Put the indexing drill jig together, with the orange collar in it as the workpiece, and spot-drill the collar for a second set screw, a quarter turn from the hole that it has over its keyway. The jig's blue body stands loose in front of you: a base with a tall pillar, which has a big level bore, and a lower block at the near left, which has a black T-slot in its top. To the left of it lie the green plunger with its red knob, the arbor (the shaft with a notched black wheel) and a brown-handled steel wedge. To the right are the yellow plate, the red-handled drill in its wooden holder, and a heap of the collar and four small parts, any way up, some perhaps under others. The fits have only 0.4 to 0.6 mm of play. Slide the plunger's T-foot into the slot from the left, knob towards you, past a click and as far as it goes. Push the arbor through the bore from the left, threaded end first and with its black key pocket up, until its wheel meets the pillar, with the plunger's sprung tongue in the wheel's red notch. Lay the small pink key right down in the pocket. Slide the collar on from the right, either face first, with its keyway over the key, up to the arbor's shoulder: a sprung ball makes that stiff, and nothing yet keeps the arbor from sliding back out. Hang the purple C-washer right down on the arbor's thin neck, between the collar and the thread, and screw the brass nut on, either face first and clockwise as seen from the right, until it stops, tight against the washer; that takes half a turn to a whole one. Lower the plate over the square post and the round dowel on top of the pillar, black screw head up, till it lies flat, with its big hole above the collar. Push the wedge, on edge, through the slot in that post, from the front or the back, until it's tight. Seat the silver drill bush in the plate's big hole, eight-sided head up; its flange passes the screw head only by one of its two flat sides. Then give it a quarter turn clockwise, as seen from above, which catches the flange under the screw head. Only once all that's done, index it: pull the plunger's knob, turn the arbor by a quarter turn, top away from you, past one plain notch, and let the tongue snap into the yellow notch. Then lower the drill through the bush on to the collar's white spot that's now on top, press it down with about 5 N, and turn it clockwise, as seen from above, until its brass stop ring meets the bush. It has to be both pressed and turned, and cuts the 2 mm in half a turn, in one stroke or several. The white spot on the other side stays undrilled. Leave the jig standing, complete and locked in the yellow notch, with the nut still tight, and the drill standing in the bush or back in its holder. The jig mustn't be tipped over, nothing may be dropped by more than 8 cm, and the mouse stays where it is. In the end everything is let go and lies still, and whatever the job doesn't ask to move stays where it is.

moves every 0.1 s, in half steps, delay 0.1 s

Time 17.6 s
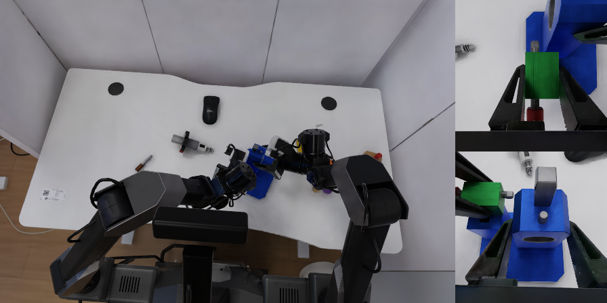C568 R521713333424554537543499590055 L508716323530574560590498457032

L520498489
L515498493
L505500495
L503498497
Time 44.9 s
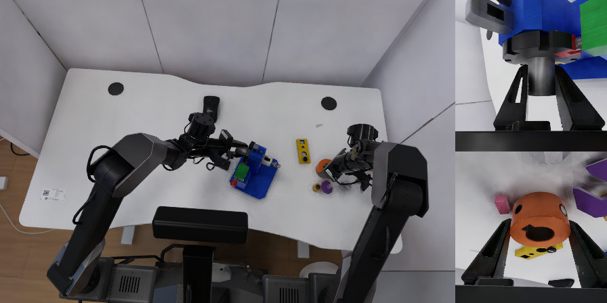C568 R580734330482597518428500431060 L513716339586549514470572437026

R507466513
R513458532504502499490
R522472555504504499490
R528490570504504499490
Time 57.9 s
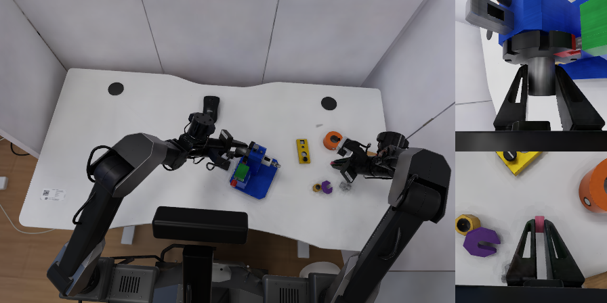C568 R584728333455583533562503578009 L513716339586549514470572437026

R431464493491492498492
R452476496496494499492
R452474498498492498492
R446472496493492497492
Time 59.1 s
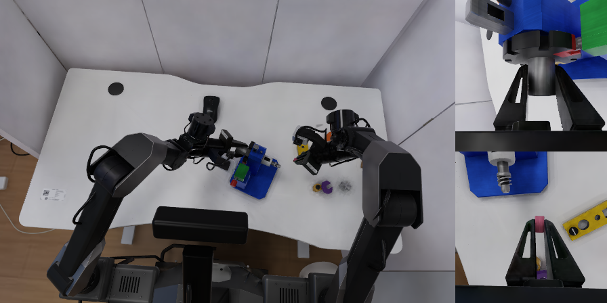C568 R550712330455588513551513585009 L513716339586549514470572437026

R430466497494490499492
R452476498496492499492
R461482500498494498492
R461486500496496499492
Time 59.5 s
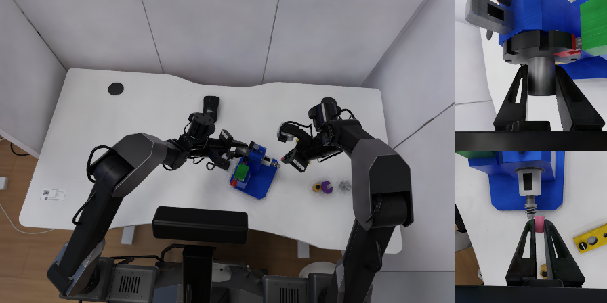C568 R540707328455589508547516587009 L513716339586549514470572437026

R459484499496494499492
R467486499496494499492
R476490501
R486494503
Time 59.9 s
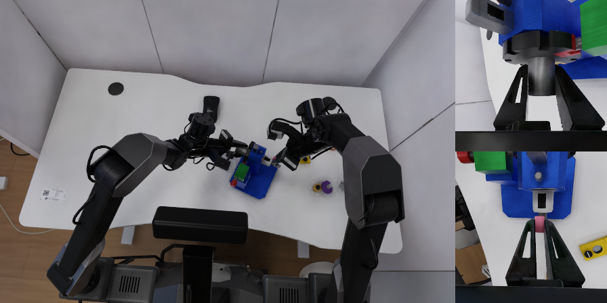C568 R533705328455589503544519588009 L513716339586549514470572437026

R488500503
R487504505
R485506507500498498492
R491506506
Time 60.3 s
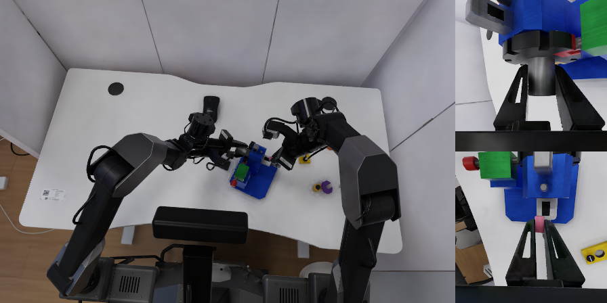C568 R530705328455590502544519588009 L513716339586549514470572437026

R493508506
R495510505
R497510505
R499506504
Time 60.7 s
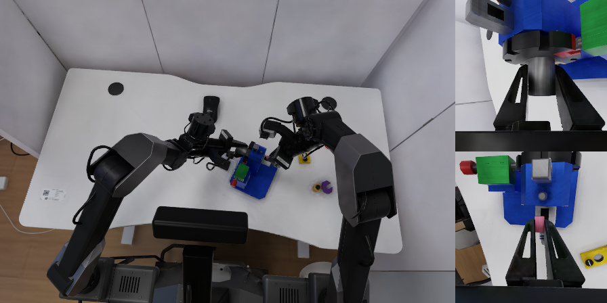C568 R529706329456590502543519588009 L513716339586549514470572437026

hold
hold
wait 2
R498506502
R497512505
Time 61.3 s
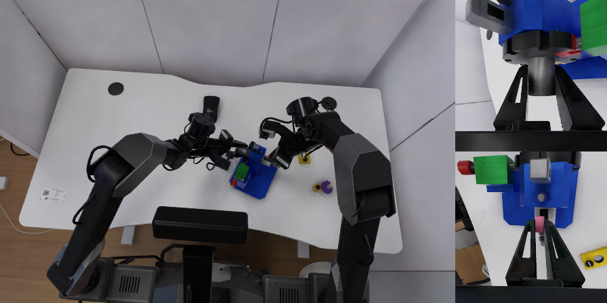C568 R529707329456590502543519588009 L513716339586549514470572437026

R497516505
R497516503
R497512503
R497506505
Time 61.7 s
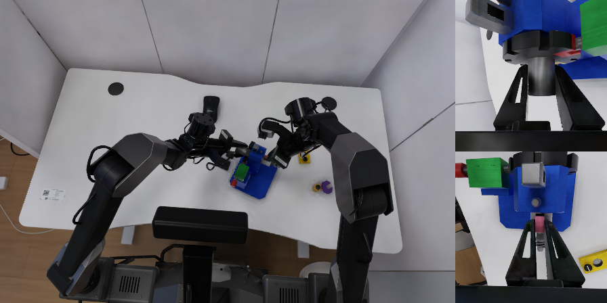C568 R528709330456590503543519588009 L513716339586549514470572437026

R497502507502500502492
R497498505505500503492
R499498504516500507492
R501500504526500509492
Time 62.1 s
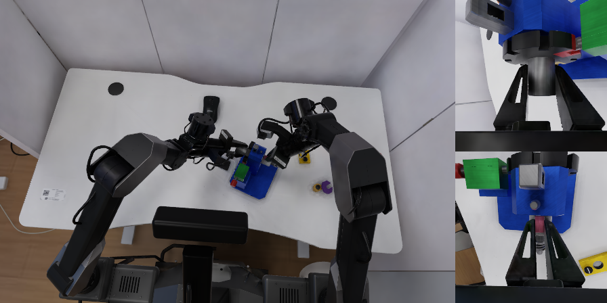C568 R528710331455589504543518588009 L513716339586549514470572437026

R502502502531500512492
R502500500533498511492
R502500500524500509492
R502500498518500506492
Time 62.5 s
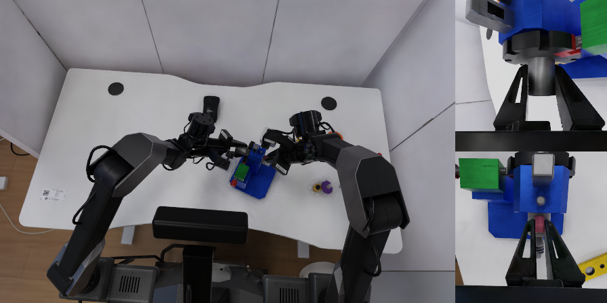C568 R528711330450584521542503591009 L513716339586549514470571437026

R502498498509500504492
hold
hold
hold
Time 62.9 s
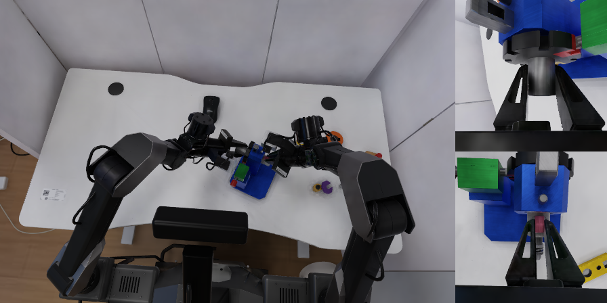C568 R528711330449582525542499591009 L513716339586549514470571437026

hold
hold
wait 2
R500502500500500500514
R500504498498500500513
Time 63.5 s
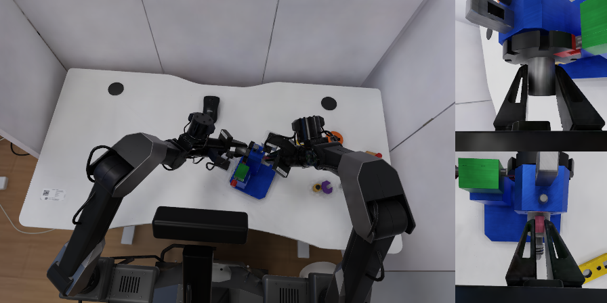C568 R528711330448582525542499591010 L513716339586549514470571437026

R500504498498500500510
R500504498
hold
R500504498
R502504498
R511488495498502500500
R520474496498506500500
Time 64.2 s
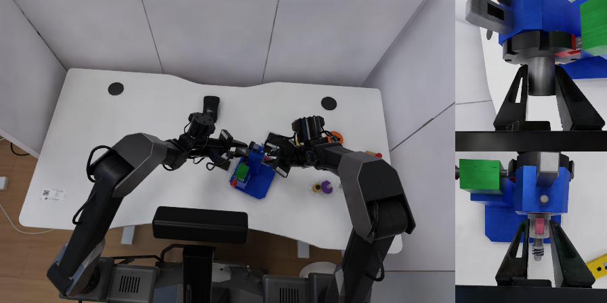C568 R528710330448581525542499591021 L513716339586549514470572437026

R527476500493516504540
R528484504489526506540
R528498508485532507540
R525506511483534508521
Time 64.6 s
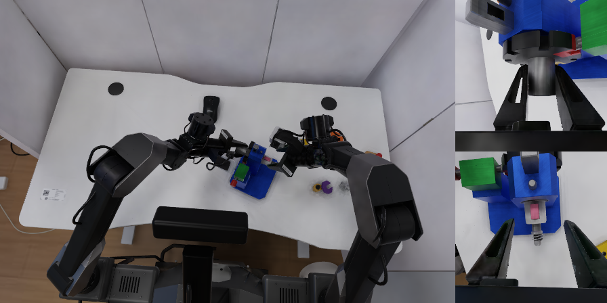C568 R533707330448582526554507584061 L513716339586549514470572437026

R524510509483534508508
R524510509483532508500
R526510507483532508500
R524510509484534510500
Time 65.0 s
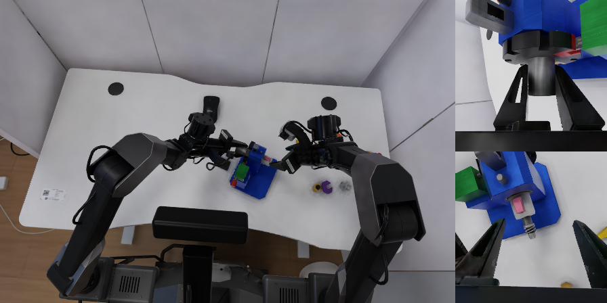C568 R537709331450582529571520567075 L513716339586549514470572437026

R524508509484534510500
R526510509484534510500
R526510509484534510500
R524510509484534510500
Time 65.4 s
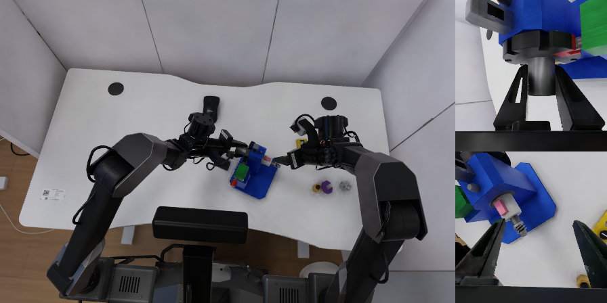C568 R542710333451582531583533544075 L513716339586549514470572437026

R524510509484534510500
R524510509484534510500
R524510507484534510500
R524508507484532510500
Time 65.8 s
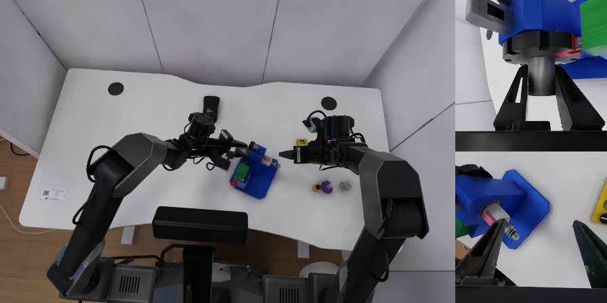C568 R546711335453582533588543518075 L513716339586549514470572437026

R526508509484532512500
R527508510484534512500
R527508512486534509500
R525506513486534511500
